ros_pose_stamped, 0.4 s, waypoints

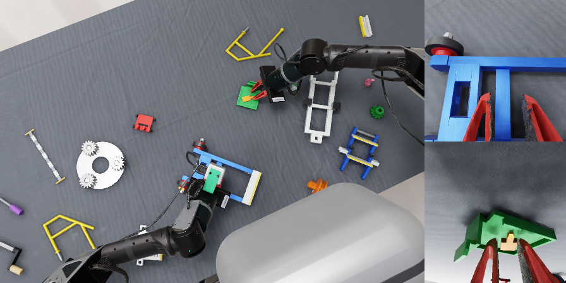R 485 -205 30, 15 45 -88, -98 20 -6, 18. L 313 13 53, 47 -52 -71, -74 -67 0, 23. Camera 217 68 923, 21 -10 -97, -44 -90 0
right_pose: {position: {x: 0.4849, y: -0.2055, z: 0.0296}, orientation: {x: -0.617, y: 0.747, z: 0.131, w: 0.209}}
right_gripper: {position: 0.0182}
left_pose: {position: {x: 0.3126, y: 0.0132, z: 0.0527}, orientation: {x: 0.845, y: -0.376, z: 0.347, w: 0.155}}
left_gripper: {position: 0.0227}

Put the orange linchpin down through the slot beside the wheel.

right_pose: {position: {x: 0.4838, y: -0.1998, z: 0.0168}, orientation: {x: -0.616, y: 0.748, z: 0.133, w: 0.208}}
right_gripper: {position: 0.0176}
left_pose: {position: {x: 0.3126, y: 0.0131, z: 0.0526}, orientation: {x: 0.845, y: -0.376, z: 0.347, w: 0.155}}
left_gripper: {position: 0.0216}
